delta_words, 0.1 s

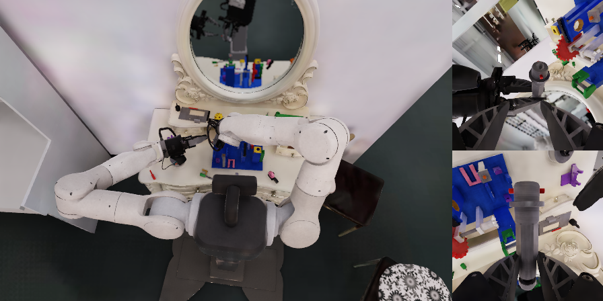R -10 958 623, -17 82 55, -90 -36 25, 20. L -87 949 567, 94 2 34, -22 78 58, 40. Camera 1242, 1 88 47, 100 -1 0

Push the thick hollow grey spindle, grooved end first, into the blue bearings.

R right 12 up 10 away 5 tipaway 1 cw 3 close 20 L right 9 up 4 away 1 tipaway 2 ccw 1 tipright 2 open 1
